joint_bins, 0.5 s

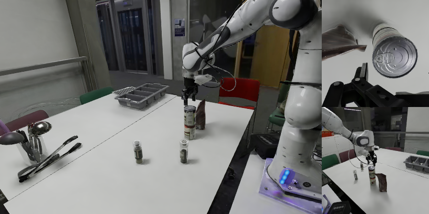R joints -9 3 -4 -127 1 130 -8, 522 -118 244, 0 0 -100, 8 100 0, 87. Camera 82 752 654, 55 -73 -40, -81 -59 -5

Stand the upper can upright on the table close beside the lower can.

127 130 129 124 128 134 72 253
